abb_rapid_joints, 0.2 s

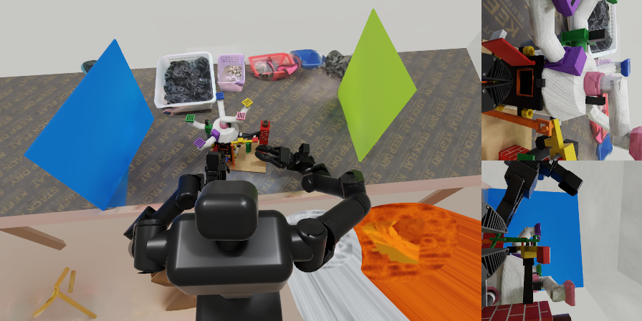R joints 116 -128 -70 -82 -95 -57 61, 441 -117 177, 12 94 32, 99 -13 -1, 17. L joints -18 28 -37 -141 73 49 79, 437 47 150, 89 -12 -45, -13 -99 1, 0. Camera -167 -34 1178, 49 0 -87, -3 -100 -1
T_ROB_R: MoveAbsJ [115.7,-127.6,-69.7,-82.2,-94.7,-57.4,60.7], vmax, fine, tool0;
T_ROB_R: g_MoveTo 17.1;
T_ROB_L: MoveAbsJ [-18.1,27.5,-37.4,-141.0,72.9,49.2,79.0], vmax, fine, tool0;
T_ROB_L: g_MoveTo 0.0;

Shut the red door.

T_ROB_R: g_MoveTo 17.7;
T_ROB_L: MoveAbsJ [-17.8,27.4,-37.0,-141.3,72.9,49.3,78.9], vmax, fine, tool0;
